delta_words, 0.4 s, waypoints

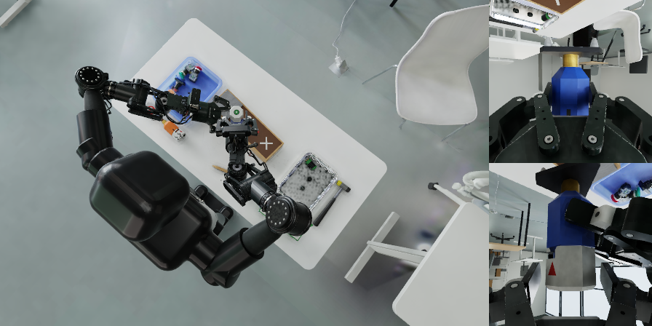R -25 993 355, -2 50 86, -100 0 -2, 65. L -28 1048 357, 94 34 -8, 8 1 100, 50. Camera 1316, 0 98 18, 100 0 0

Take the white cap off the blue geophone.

R up 1 away 1 tipaway 0 close 53 L right 0 close 42
